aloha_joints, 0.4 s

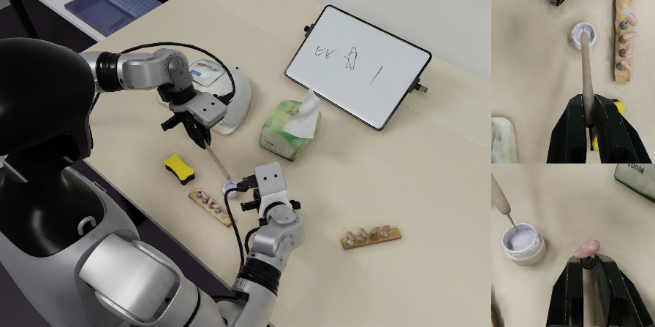R joints -21 -30 10 -1 8 31 48, 324 -74 21, 48 72 -50, 83 -55 0, 10. L joints -81 45 -59 0 -19 53 -72, 297 45 110, -2 -40 -92, -100 5 0, 8. Camera -57 -358 739, 46 39 -80, 63 -77 -1
[-1.410, 0.790, -1.022, -0.006, -0.332, 0.924, -1.251, 0.10, -0.374, -0.526, 0.171, -0.013, 0.141, 0.536, 0.832, 0.13]

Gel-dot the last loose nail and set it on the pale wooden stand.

[-1.453, 0.780, -0.979, -0.168, -0.385, 1.124, -1.230, 0.00, -0.058, -0.570, 0.118, -0.509, 0.181, 0.689, 0.775, 0.06]
